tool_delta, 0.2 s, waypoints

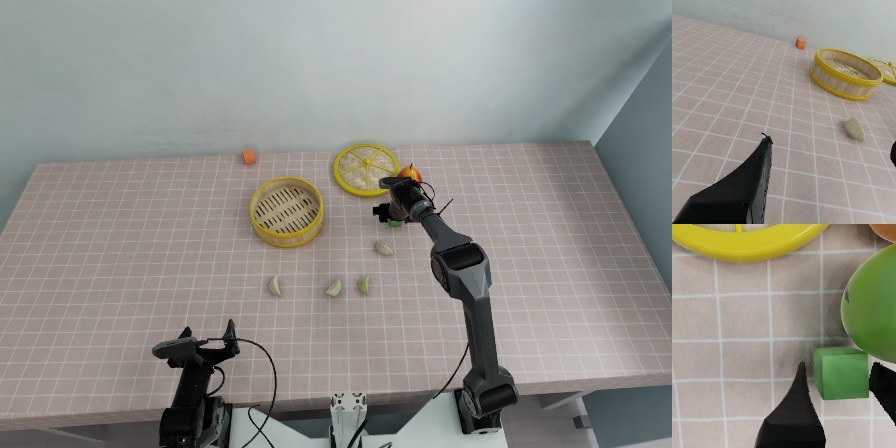R 160 994 686, 2 95 30, 100 -1 -3, 55. L -304 896 316, -3 36 93, 98 -19 11, 100. Camera 1023, -1 83 56, 100 2 0

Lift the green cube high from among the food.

R500500500500500500463
